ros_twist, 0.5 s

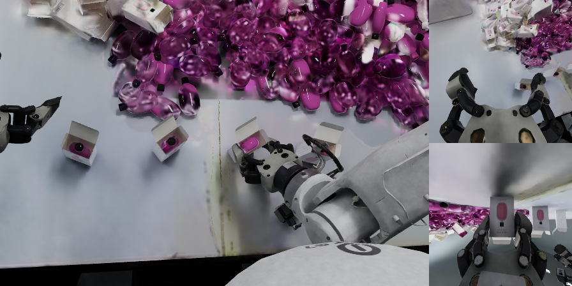R 301 -45 47, 58 34 -75, -51 86 0, 51. L 358 338 209, 78 -25 -58, -29 -96 2, 120. Camera 151 204 854, 19 -22 -96, -4 -98 21

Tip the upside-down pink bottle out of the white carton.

right_twist: {linear: {x: -0.021, y: -0.020, z: 0.068}, angular: {x: 0.44, y: 0.14, z: -0.41}}
right_gripper: {position: 0.048}
left_twist: {linear: {x: 0.000, y: 0.000, z: 0.000}, angular: {x: 0.00, y: 0.00, z: 0.00}}
left_gripper: {position: 0.120}
